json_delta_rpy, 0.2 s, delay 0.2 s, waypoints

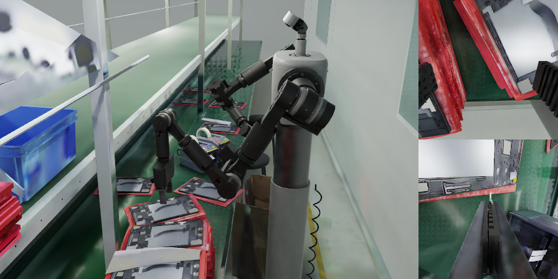R 341 -108 75, 64 -21 -74, 70 -24 68, 0. L 480 426 207, -3 -1 -100, -1 -100 1, 80. Camera 125 1767 930, 13 -93 -34, -99 -14 0

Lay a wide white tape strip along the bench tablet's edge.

{"right": {"position": {"x": 1.7, "y": 0.9, "z": -17.2}, "rotation": {"roll": -0.1, "pitch": 0.2, "yaw": 0.1}}, "left": {"position": {"x": 0.1, "y": -0.1, "z": 0.2}}}
